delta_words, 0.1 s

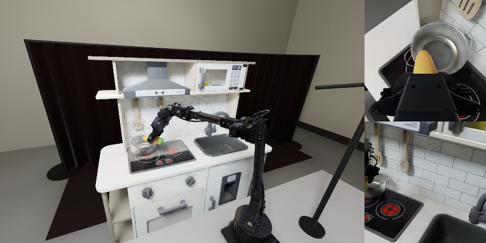R -107 303 564, -50 85 18, 35 1 94, 37. Camera 396, 1 37 93, 100 -3 0

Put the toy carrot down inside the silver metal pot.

R left 22 down 6 away 15 cw 5 close 10
